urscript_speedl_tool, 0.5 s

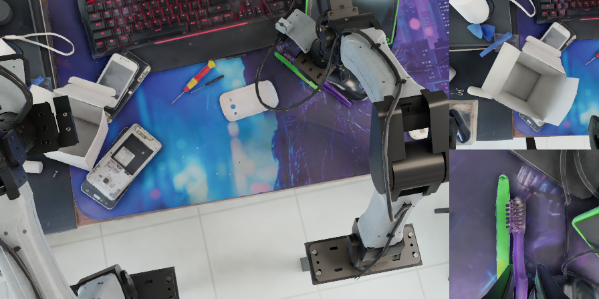R 165 1088 418, -20 97 17, 64 0 77, 17. L -279 815 227, -6 88 47, 99 -2 17, 98. Camera 1121, 0 98 22, 100 0 0

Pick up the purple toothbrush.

speedl(in_tool([-0.002, 0.001, 0.002, 0.00, 0.00, 0.00]), a=5) # right
rq_move(214) # right
speedl(in_tool([0.000, 0.000, 0.000, 0.00, 0.00, 0.00]), a=5) # left
rq_move(0) # left
